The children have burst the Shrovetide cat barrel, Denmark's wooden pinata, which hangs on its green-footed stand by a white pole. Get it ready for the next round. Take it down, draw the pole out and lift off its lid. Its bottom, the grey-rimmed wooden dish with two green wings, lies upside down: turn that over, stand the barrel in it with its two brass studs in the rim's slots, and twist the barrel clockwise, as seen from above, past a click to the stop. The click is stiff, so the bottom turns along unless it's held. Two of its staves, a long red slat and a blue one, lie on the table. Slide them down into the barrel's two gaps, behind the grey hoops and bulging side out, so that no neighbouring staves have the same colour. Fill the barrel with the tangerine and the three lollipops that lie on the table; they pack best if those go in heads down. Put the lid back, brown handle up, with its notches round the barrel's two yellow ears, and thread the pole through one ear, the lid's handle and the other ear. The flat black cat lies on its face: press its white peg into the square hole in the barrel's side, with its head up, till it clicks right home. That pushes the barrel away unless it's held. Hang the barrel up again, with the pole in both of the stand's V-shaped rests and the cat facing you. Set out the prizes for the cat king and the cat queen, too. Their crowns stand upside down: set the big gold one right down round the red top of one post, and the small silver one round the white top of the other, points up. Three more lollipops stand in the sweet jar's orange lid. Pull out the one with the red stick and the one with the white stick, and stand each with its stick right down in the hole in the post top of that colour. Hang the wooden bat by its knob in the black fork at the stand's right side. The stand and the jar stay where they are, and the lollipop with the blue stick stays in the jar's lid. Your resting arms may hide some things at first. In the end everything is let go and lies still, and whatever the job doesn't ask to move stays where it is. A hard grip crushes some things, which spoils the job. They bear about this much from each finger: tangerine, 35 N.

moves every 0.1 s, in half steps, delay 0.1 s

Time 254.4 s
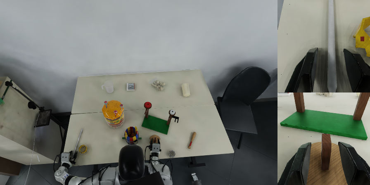C555 R530781343509515598600499491035e543762255 L385789322510546588599499489034e420748268

hold
hold
R500492500
R500486500
R500488500
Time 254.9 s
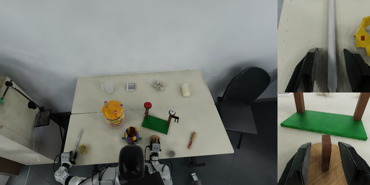C555 R530780344509515599600499491035e543762255 L385789322510546588599499489034e420748268

R500496500
R500500500500500500465 L500500500500500500466
R502500500500500500465 L500500500500500500466
R502502500500500500480 L500500500500500500481
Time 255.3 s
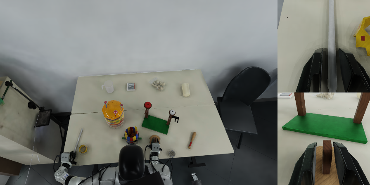C555 R530779344508515599600499492010e543762255 L385789322510546588599499489010e420748268

R502502498500500500491 L500500500500500500492
R502502498500500500491 L500500500500500500492
R500502500500500500491 L500500500500500500492
R498458504500500502491 L508462498500504500492
